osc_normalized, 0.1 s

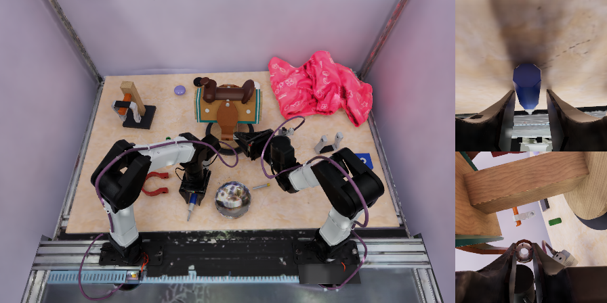R 358 -42 128, 81 55 -20, -26 2 -97, 19. L 175 117 12, -18 5 -98, -19 -98 -2, 35. Camera -161 -26 951, 49 2 -87, 0 -100 -3

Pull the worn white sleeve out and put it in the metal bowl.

[0.000, 0.000, 0.000, 0.000, 0.000, 0.000, 0.75, 0.000, 0.000, 0.008, 0.000, 0.000, 0.000, 0.20]
